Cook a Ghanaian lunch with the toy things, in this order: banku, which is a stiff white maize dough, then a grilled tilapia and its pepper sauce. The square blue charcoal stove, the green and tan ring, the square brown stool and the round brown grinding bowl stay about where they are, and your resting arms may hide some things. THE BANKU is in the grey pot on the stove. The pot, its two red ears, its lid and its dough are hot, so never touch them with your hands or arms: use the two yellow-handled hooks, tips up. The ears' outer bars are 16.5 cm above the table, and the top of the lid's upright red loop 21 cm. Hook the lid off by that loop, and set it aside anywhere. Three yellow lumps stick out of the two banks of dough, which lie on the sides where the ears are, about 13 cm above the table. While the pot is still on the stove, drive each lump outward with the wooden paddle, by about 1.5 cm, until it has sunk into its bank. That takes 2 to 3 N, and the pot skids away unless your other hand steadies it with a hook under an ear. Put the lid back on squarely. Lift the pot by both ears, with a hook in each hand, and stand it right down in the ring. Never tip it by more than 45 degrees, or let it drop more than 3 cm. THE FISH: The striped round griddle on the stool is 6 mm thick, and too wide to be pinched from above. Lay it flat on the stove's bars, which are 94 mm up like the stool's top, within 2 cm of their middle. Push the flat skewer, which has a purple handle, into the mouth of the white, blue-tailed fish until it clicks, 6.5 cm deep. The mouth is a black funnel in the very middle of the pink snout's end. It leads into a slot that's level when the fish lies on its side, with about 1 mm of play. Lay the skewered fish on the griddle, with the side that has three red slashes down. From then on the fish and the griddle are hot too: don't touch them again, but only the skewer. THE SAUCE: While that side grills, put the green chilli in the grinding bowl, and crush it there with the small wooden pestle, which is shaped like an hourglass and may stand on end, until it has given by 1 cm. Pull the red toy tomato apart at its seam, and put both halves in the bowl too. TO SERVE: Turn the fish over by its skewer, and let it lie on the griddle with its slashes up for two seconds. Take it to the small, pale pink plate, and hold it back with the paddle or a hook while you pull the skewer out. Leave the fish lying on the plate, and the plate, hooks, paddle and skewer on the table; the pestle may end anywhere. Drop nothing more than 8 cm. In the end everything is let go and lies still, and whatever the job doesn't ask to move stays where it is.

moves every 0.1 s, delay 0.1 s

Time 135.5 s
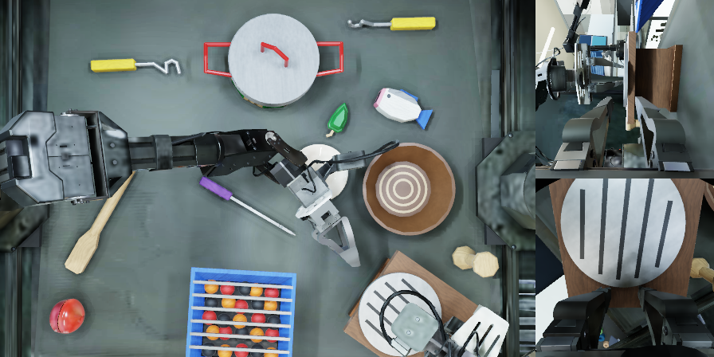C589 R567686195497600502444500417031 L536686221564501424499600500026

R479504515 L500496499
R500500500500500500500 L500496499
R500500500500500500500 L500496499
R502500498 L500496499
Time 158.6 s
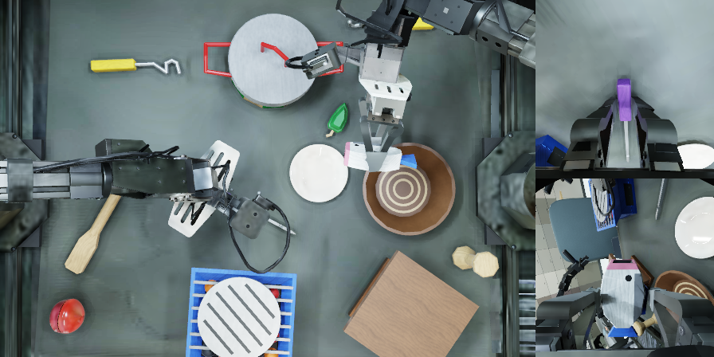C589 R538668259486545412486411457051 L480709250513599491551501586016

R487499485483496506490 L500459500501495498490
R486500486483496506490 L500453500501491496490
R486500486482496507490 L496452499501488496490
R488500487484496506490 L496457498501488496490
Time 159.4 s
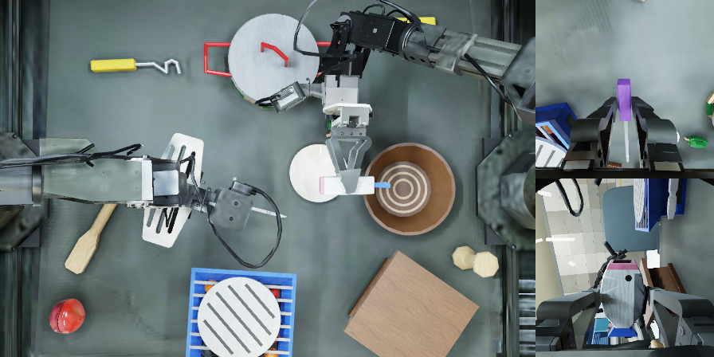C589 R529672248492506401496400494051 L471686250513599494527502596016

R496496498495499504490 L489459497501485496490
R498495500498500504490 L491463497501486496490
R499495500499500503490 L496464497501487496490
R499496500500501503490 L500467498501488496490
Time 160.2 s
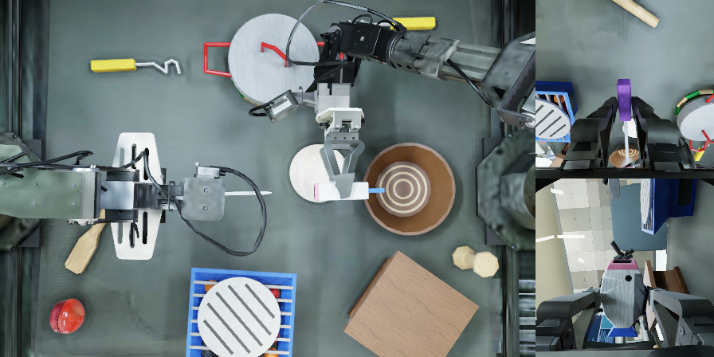C589 R528672247492501400496400499051 L465669249514599499501501600016

R500495500499500503490 L519494500
R500495500499500503490 L518495500501499497490
R500495500499500503490 L517495499501499497490
R500495500499500503490 L517496499
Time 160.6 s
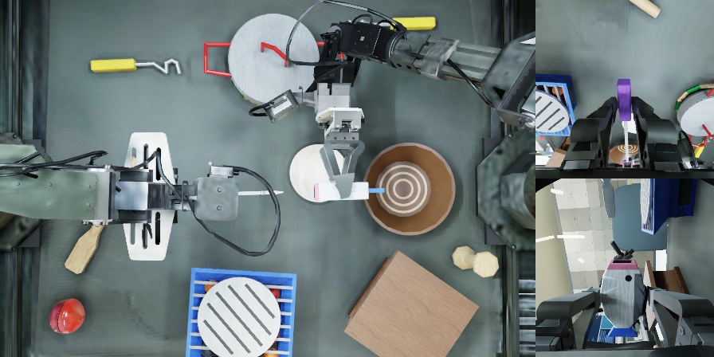C589 R528672247492501400496400499051 L469668249514599499500501600016

R500496500499500503490 L516495500
R500496500 L514496499
R500496500 L512496499
R500497500 L510496500
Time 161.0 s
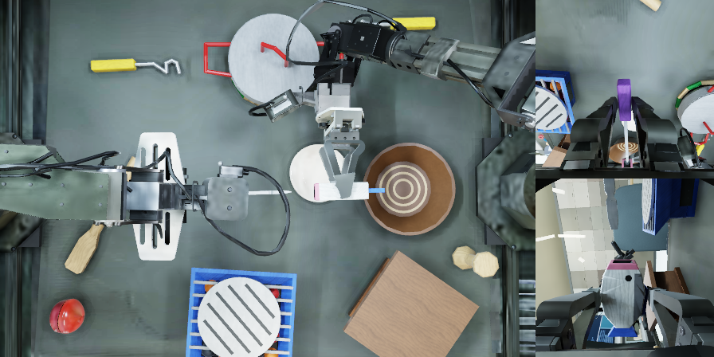C589 R528672247492500400498400500051 L472668249514599499500501600016

R500497500 L508496500
R500497500 L508496500
R500497500 L508495500
R500497500 L508495500
R500497500 L507496500
R501498500 L508495499
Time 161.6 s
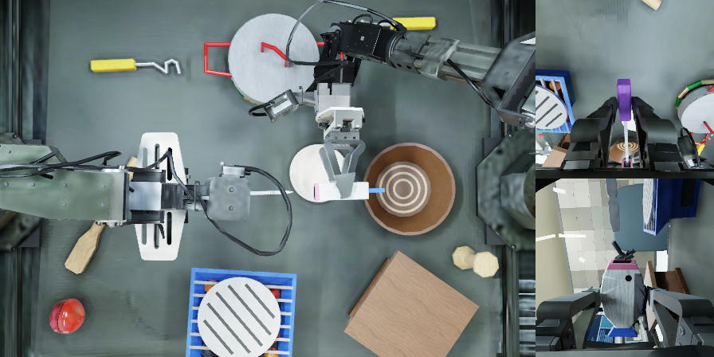C589 R528672247492500400498400500051 L472668249514599499500501600016

R501498500 L508496500
L508496500
L508496500
L508496499
L508495500
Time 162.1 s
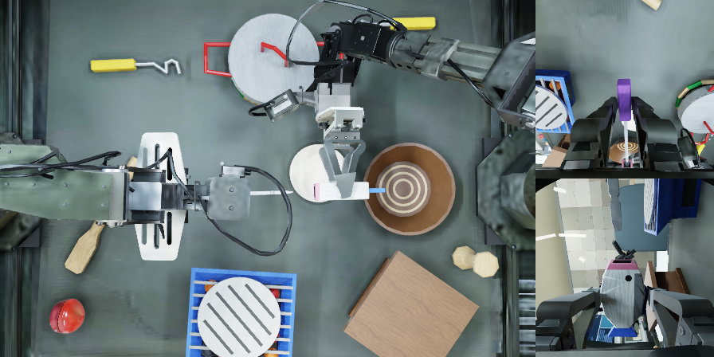C589 R528671247492500400499400500051 L472668249515599500500500600016

L506497499
L505497499
L505498499
L505498500
L505497499
L505497499
L505497499
L505497500
L505497499
L505497499
L505497499
L505498499
L505497500
L505497499
L505497499
L505497500
L509497499
L514498499
L517498499
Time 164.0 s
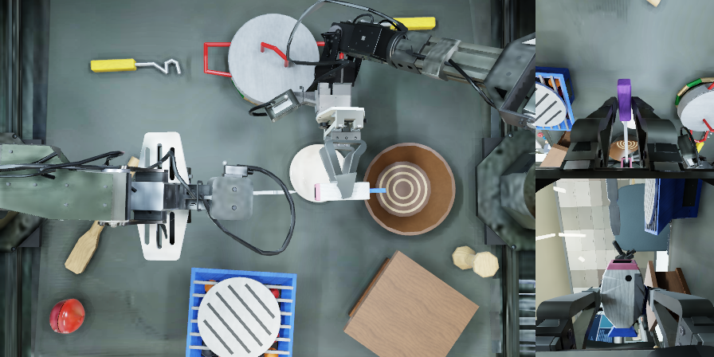C589 R528671247492500400499400500051 L474668249515599500500500600016

L517498499
L517497500
L517497500
L513497500
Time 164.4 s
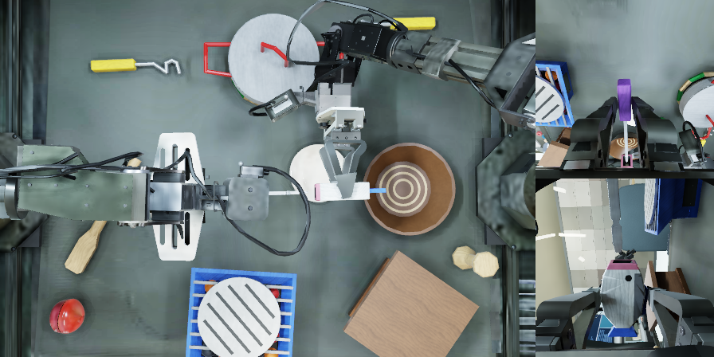C589 R528671247492500400499400500051 L478668249515599500500500600016

L512496500
L512496500
L512497500
L512496500
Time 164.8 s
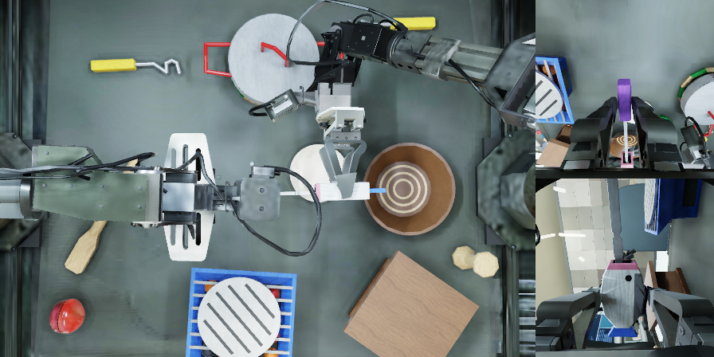C589 R528671247492500400499400500051 L481668248515599500500500600016

L513496500
L513497500
L511496500
L507496501
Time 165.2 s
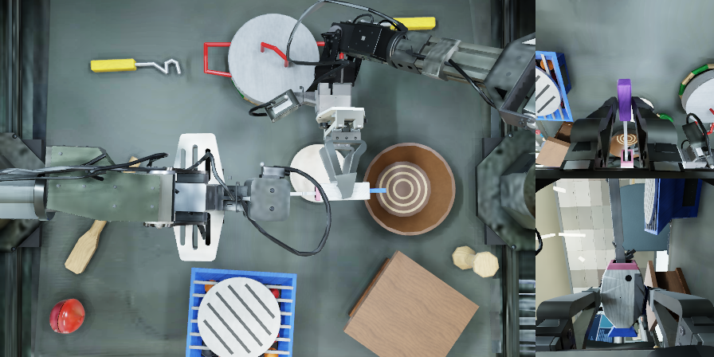C589 R528671247493500400499400500051 L484669249515599500500500600016

L505495501
L505496500
L505496501
L505496500
L505495500
L505496501
L505496500
L505496501
L505496500
L505496501
L505496500
L511496501
L517496500
L520496501
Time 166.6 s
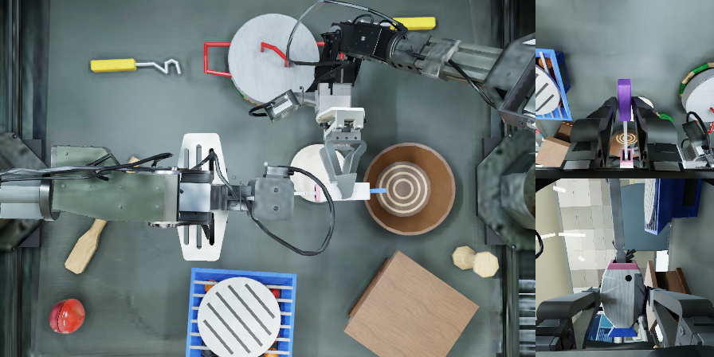C589 R528671246492500400499400500051 L485669249515599500500500600016

L521496500
L520496501
L521496501
R498499501 L522495501500500497490
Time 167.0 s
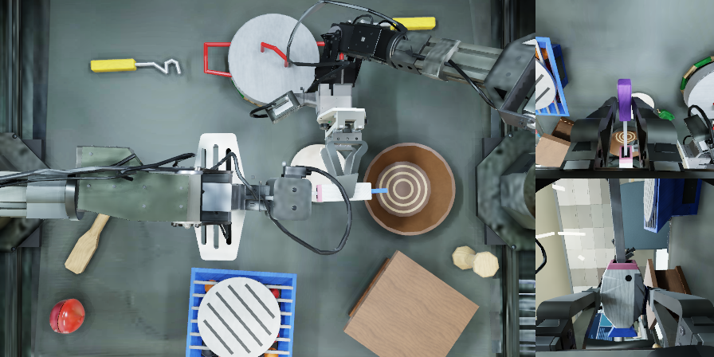C589 R529671246494500400499400500051 L489669249513599500500500600016

R495498501 L523494500500500496490
R496499501 L520494499500500496490
R495498501 L518493500499500495490
R494499501500503501490 L519492500499500494490
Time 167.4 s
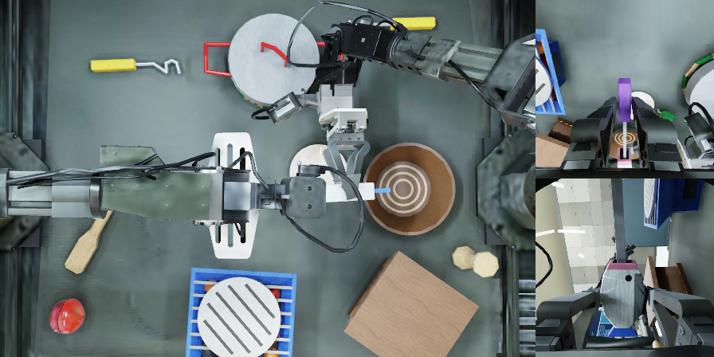C589 R530671246495500400499400500051 L492670249511599500499500600016

R494499501 L519491500500500494490
R496500501 L518492499500500495490
R497500501 L516492499500500495490
R498500501 L513492500500500496490
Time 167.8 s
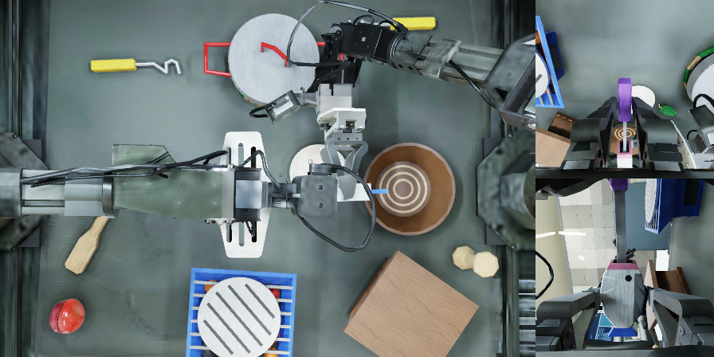C589 R529671246493500400500400500051 L496670249513599500499500600016

R498501502 L509493500500500496490
R498500502 L509492500500500496490
R497500501 L509491500500500496490
R498500501 L508492499500500496490
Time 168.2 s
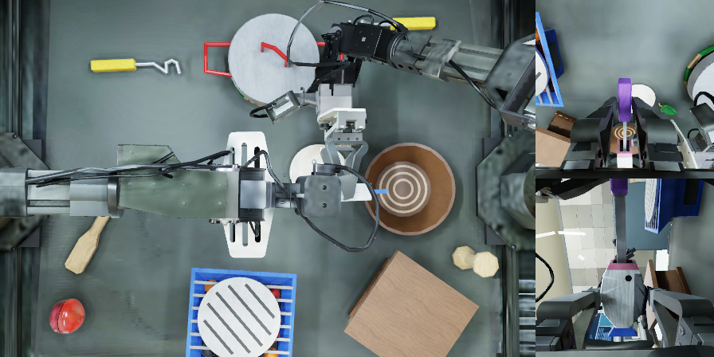C589 R529671246493500400500400500051 L497670249512599500499500600016

R497501501 L509491500500500495490
R497501501 L509492500500500495490
R497500501 L508492500500500495490
R498500501 L508492500500500495490
R498500501 L508492500500500495490
R497500501 L508493500500500496490
R498500501 L508493500500500496490
R497500501 L508492499500500495490
R497500501500501499514 L508492500500500495490
R497500502500501499514 L508492500500500495490
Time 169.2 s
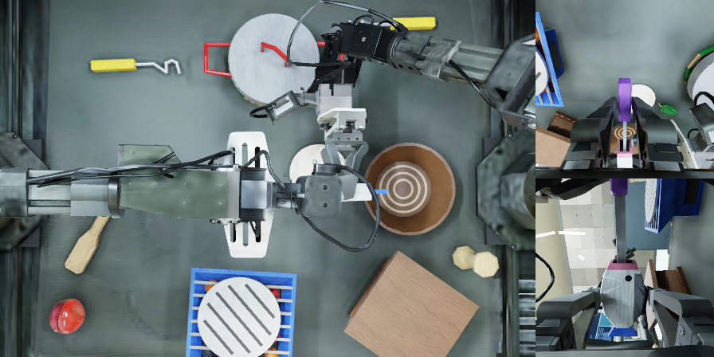C589 R529671246493500400500400500052 L497670249512599500499500600016

R497500501500501499512 L508491500500500495490
L505493500500500497490
L505492500500500497490
L505492500500500497490
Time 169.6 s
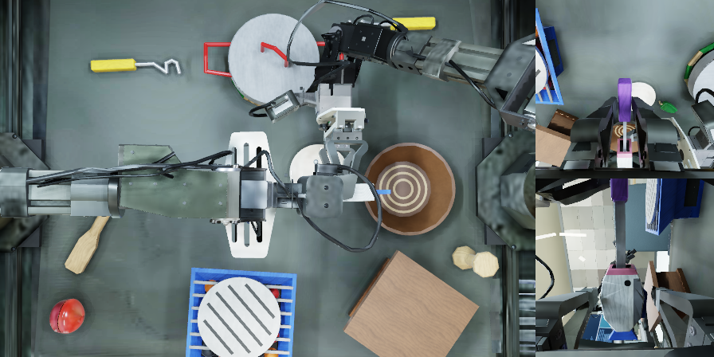C589 R528671246492500400500400501063 L498670249514599500499500600016

L505493500500500497490
R501501513 L505493500
R501501522 L505493501
R502502527500501500500 L505493500
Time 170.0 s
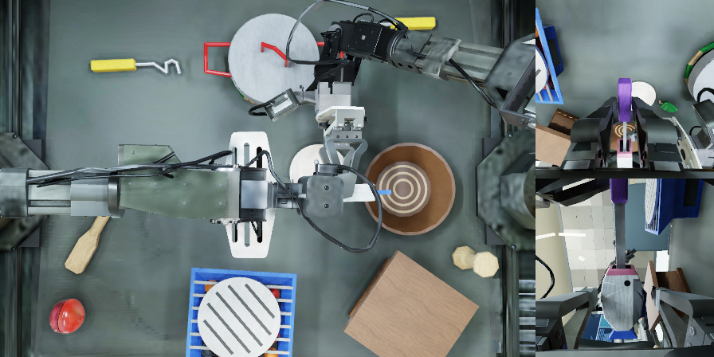C589 R528670248493500400500400500063 L498670249514599500500500600016

R502502522 L504494500
R502502518 L504494500
R502502515 L504494500
R501503514 L504494500
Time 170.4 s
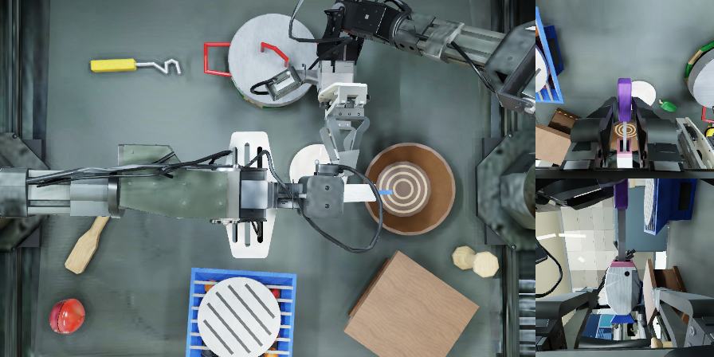C589 R529670255491500400500400500063 L498670249514599500500500600016

R501503513 L503495500
R501503512 L503495500
R501502511 L503495500
R501503511 L503495500
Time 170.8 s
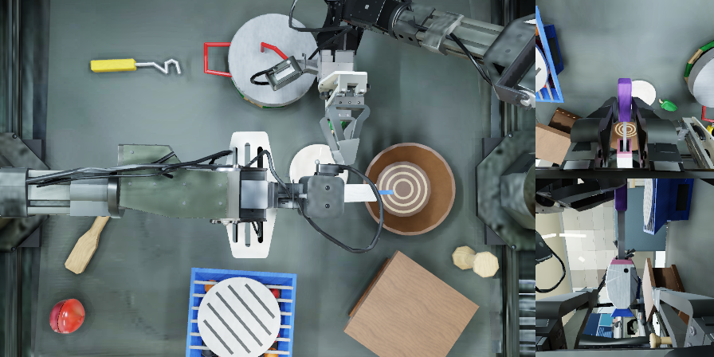C589 R529670259492500400500400500063 L498669249515599500500500600016

R502503510 L503495500
R501503507 L503495500
R501503505 L503496500
R500503503 L503495500
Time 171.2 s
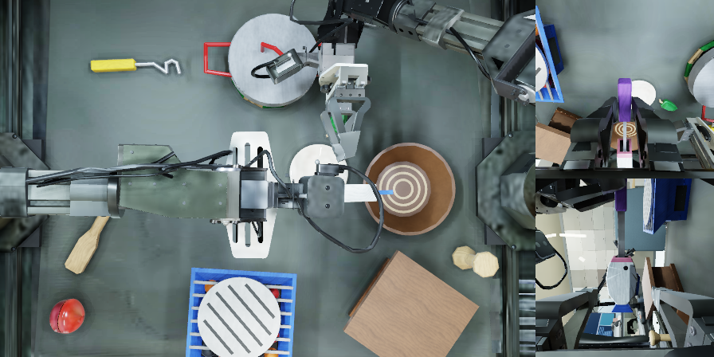C589 R529670260492500400500400500063 L498669249515599500500500600016

R500502503 L502496500
R501503503 L502496500
R501502503 L502496500
R500503503 L502496500
R500502503 L502495500
R500502503 L502496500
R500502503 L502496500
R501503502 L502496500
R500502503 L502496500
R500502502 L501497500
R500502502 L501497500
R500502502 L501497500
R501502501 L501497500
L501497500
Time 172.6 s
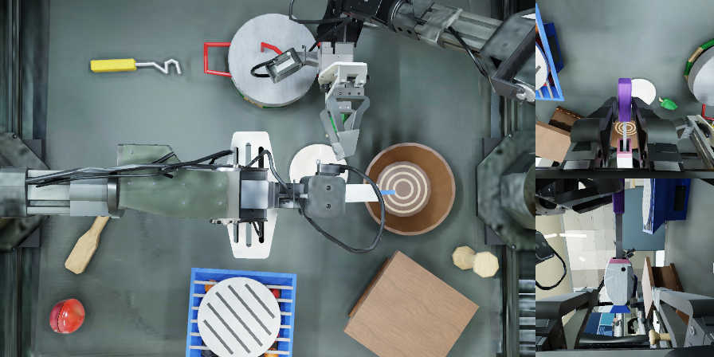C589 R529671261492500400500400500063 L499669249515599500500500600016

L501497500
L500498500
L501497500
L500498501
L500498501
L500498500
L500498500
R500496501506496503480 L495494496507503495490
R501491501512492507480 L490490492513507492490
R501488503517489510488 L487486488518510490490
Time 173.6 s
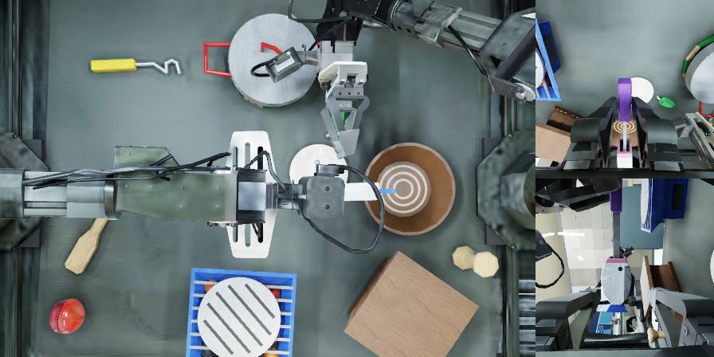C589 R529671262494503400500400497051 L499669249518598504501496600016

R501486503520487513500 L485487487519511490490
R501487503520487513500 L485489491519510489490
R501488504519487512500 L486490493519510489490
R500490505519488512500 L486491494520510490490
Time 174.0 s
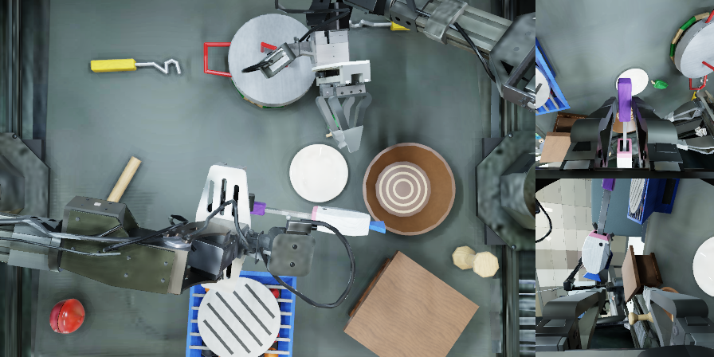C589 R530669264506523403514404478044 L494664245532592522512473596016

R499490505520488512500 L485494494520510490490
R499491505520488513500 L486495493520510490490
R499491505520488513500 L486495493520511490490
R499492505519488512500 L486497493520511490490
